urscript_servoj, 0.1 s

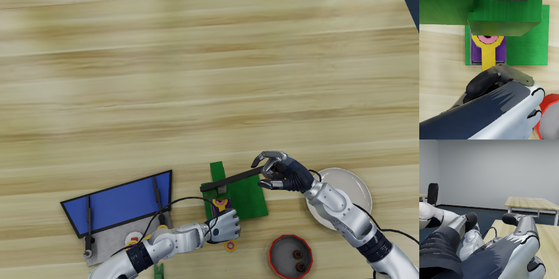R joints -56 -77 39 -17 90 4 7, 293 -47 392, -25 94 22, 97 25 4, 28, tips 12 74 136, 13 115 135, -1 78 86, -15 79 84, -29 84 78. L joints -47 56 -60 -21 57 -20 -12, 251 13 110, 29 -3 -96, 13 -99 7, 15, tips -4 85 130, -7 113 131, 4 82 83, 18 84 81, 32 88 73. Camera 71 45 1030, 43 0 -90, -5 -100 -2
servoj([-0.9695, -1.3395, 0.6742, -0.2966, 1.5772, 0.0767, 0.1255]) # right
rq_move(179) # right
set_thumb([0.012, 0.074, 0.136]) # right
set_index([0.013, 0.115, 0.135]) # right
set_middle([-0.001, 0.078, 0.086]) # right
set_ring([-0.015, 0.079, 0.084]) # right
set_little([-0.029, 0.084, 0.078]) # right
servoj([-0.8248, 0.9751, -1.0433, -0.3738, 0.9938, -0.3464, -0.2084]) # left
rq_move(212) # left
set_thumb([-0.004, 0.085, 0.130]) # left
set_index([-0.007, 0.113, 0.131]) # left
set_middle([0.004, 0.082, 0.083]) # left
set_ring([0.018, 0.084, 0.081]) # left
set_little([0.032, 0.088, 0.073]) # left

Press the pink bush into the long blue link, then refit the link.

servoj([-1.0139, -1.3474, 0.6426, -0.2789, 1.6184, 0.0926, 0.1199]) # right
rq_move(173) # right
set_index([0.013, 0.114, 0.134]) # right
servoj([-0.8342, 0.9898, -1.0314, -0.4075, 0.9661, -0.3457, -0.2351]) # left
rq_move(255) # left
